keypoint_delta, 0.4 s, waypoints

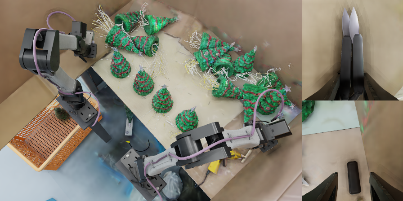R 464 911 188, 54 83 15, 48 -15 -87, 36. L -306 973 634, 5 91 40, 100 -1 -8, 25. Camera 989, 0 93 36, 100 0 0

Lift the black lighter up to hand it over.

R500500500498501504502500497 L500500500475500502525500498
